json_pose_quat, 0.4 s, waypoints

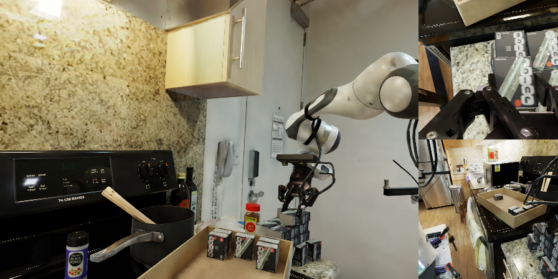R 466 -339 98, 12 58 -80, 94 -32 -9, 48. Camera 330 532 325, 46 -89 0, -89 -46 5
{"arm": {"position": [0.466, -0.339, 0.098], "rotation": [0.216, -0.781, -0.539, -0.227], "gripper": 0.048}}

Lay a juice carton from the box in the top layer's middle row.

{"arm": {"position": [0.467, -0.343, 0.095], "rotation": [0.209, -0.777, -0.547, -0.230], "gripper": 0.037}}
